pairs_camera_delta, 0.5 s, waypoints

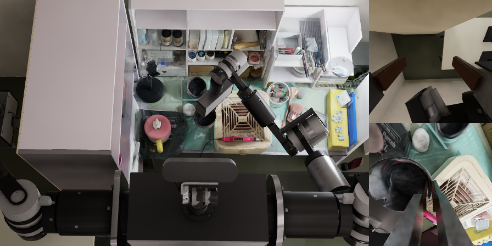R 103 -51 1813, -1 33 94, 72 -66 23, 6. L -509 31 1485, 0 35 94, -3 94 -35, 74. Camera 1830, 0 -33 -94

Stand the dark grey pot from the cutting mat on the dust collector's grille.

R: position x=+86 y=-8 z=+4 rotation rx=+0.0 ry=+0.0 rz=-0.1 grip=-6
